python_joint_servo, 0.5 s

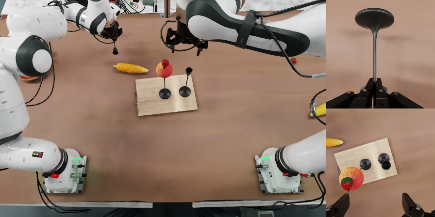R joints 14 7 39 -91 -4 97 64, 369 -59 408, -2 -1 -100, -16 -99 1, 89. L joints -8 40 -11 -91 19 140 -39, 716 327 92, 21 4 -98, 15 -99 0, 8. Camera -102 16 1030, 36 2 -93, 0 -100 -2
right.servo_j([0.253, 0.131, 0.678, -1.589, -0.062, 1.690, 1.115])
right.gripper.move(0.089)
left.servo_j([-0.133, 0.702, -0.195, -1.591, 0.340, 2.447, -0.679])
left.gripper.move(0.008)

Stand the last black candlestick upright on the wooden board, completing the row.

right.servo_j([0.171, -0.160, 0.583, -1.909, 0.100, 1.789, 1.013])
left.servo_j([-0.113, 0.675, -0.246, -1.470, 0.219, 2.167, -0.654])
left.gripper.move(0.000)
